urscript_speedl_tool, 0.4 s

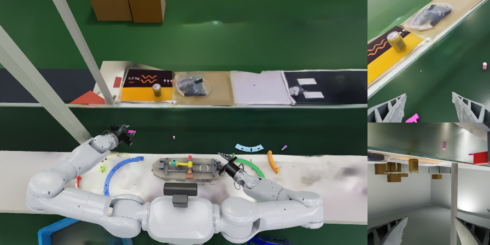R 161 1156 494, -68 14 72, -73 -1 -69, 45. L -324 1052 616, 36 57 73, 73 31 -61, 45. Camera 1317, -2 85 53, 100 2 0

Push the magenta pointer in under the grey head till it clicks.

speedl(in_tool([0.000, 0.000, 0.000, 0.00, 0.00, 0.00]), a=5) # right
rq_move(115) # right
speedl(in_tool([-0.017, -0.039, -0.008, 0.11, 0.04, -0.08]), a=5) # left
rq_move(114) # left
